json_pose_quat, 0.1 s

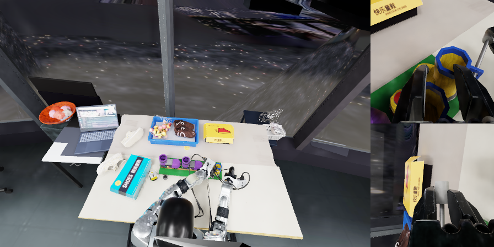R 419 -287 94, 88 -34 -32, -38 -12 -92, 14. L 421 -174 108, 70 -60 -39, -64 -77 2, 27. Camera -85 -15 1019, 67 5 -74, 11 -99 3
{"right": {"position": [0.419, -0.287, 0.094], "rotation": [0.266, -0.540, 0.606, -0.519], "gripper": 0.014}, "left": {"position": [0.421, -0.174, 0.108], "rotation": [0.197, 0.787, -0.279, 0.514], "gripper": 0.027}}

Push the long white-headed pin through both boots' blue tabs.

{"right": {"position": [0.415, -0.279, 0.094], "rotation": [0.265, -0.537, 0.606, -0.524], "gripper": 0.000}, "left": {"position": [0.421, -0.165, 0.093], "rotation": [0.179, 0.800, -0.280, 0.499], "gripper": 0.028}}
